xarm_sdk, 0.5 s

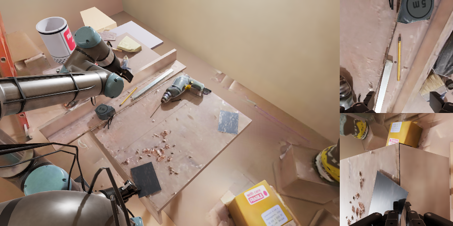R 207 103 10, 71 -3 -71, -71 2 -71, 12. L 460 503 168, 38 15 -91, -29 96 3, 87. Camera 122 -180 852, 41 44 -79, 73 -68 0
right.set_servo_cartesian([207.3, 103.1, 10.0, -134.9, -0.2, -92.0])
right.set_gripper_position(118)
left.set_servo_cartesian([459.9, 503.1, 168.1, 177.8, 23.7, -163.8])
left.set_gripper_position(845)

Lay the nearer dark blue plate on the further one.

right.set_servo_cartesian([225.0, 103.1, 64.8, -135.1, 0.1, -92.0])
right.set_gripper_position(0)
left.set_servo_cartesian([460.0, 503.1, 168.3, 177.9, 23.7, -163.8])
left.set_gripper_position(850)
